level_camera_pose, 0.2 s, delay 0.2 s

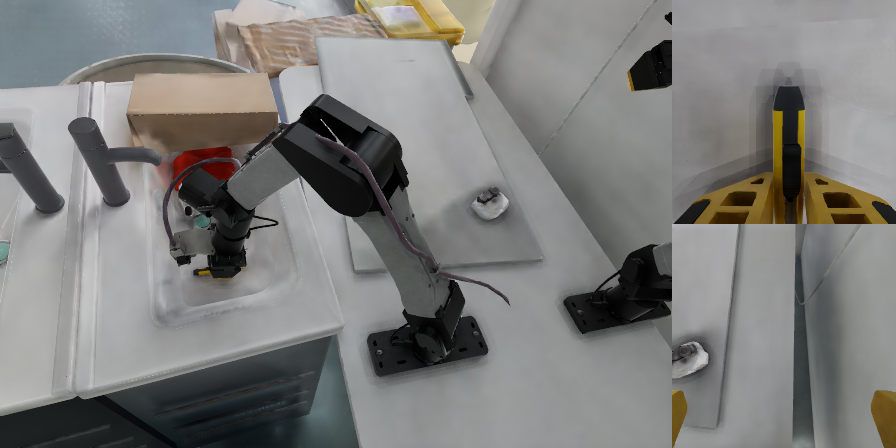R 589 353 592, -11 89 44, 97 1 23, 94. L -156 734 401, -27 96 -8, -25 1 97, 14. Camera 663, 9 81 58, 99 -11 0
R647588398489589544597501523094 L461683350473596492475501597014

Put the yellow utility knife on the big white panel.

L462668350476597492476502597000
